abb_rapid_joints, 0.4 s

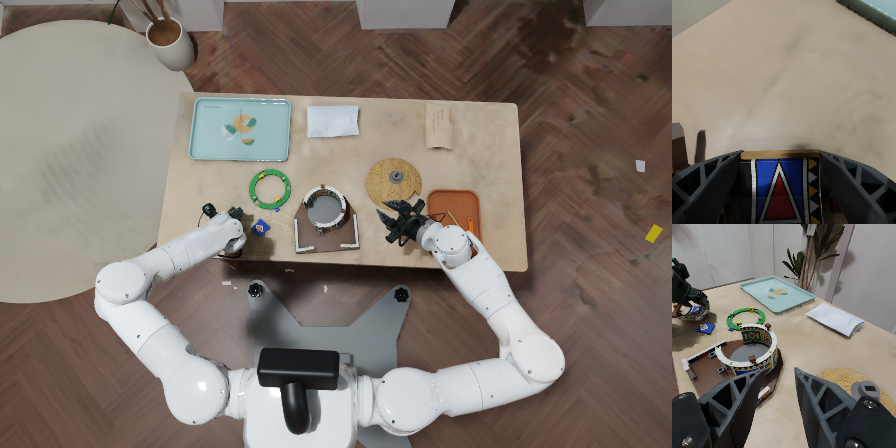R joints -16 -14 -6 -103 69 8 21, 482 -175 189, 54 68 -50, 79 -62 1, 24. L joints 2 -39 36 -93 -151 -16 54, 465 335 22, 36 32 -88, 69 -72 2, 64. Camera 112 -71 1398, 26 2 -97, 5 -100 -1
T_ROB_R: MoveAbsJ [-15.6,-14.0,-5.9,-103.2,69.3,7.6,20.8], vmax, fine, tool0;
T_ROB_R: g_MoveTo 24.5;
T_ROB_L: MoveAbsJ [2.2,-39.1,35.8,-92.9,-150.6,-15.7,53.9], vmax, fine, tool0;
T_ROB_L: g_MoveTo 63.8;

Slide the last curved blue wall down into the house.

T_ROB_L: MoveAbsJ [-3.5,-36.2,35.6,-99.7,-148.8,-10.9,55.5], vmax, fine, tool0;
T_ROB_L: g_MoveTo 22.1;
